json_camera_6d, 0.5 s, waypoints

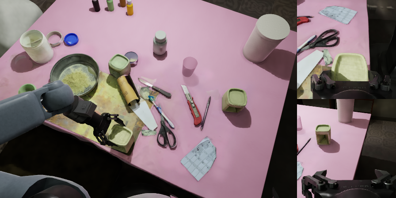R 451 291 740, 12 -51 85, 99 12 -8, 103. L -107 143 895, 58 51 64, -35 86 -37, 79. Camera 971, 0 -40 -92
{"right": {"position": [0.451, 0.291, 0.740], "rotation": [0.061, -0.854, -0.517, 0.990, 0.117, -0.076], "gripper": 0.103}, "left": {"position": [-0.107, 0.143, 0.895], "rotation": [0.736, 0.005, -0.677, -0.345, 0.863, -0.370], "gripper": 0.079}}

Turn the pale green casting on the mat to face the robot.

{"right": {"position": [0.451, 0.291, 0.740], "rotation": [0.061, -0.854, -0.517, 0.990, 0.117, -0.076], "gripper": 0.103}, "left": {"position": [-0.108, 0.148, 0.906], "rotation": [0.743, 0.004, -0.669, -0.345, 0.860, -0.377], "gripper": 0.103}}
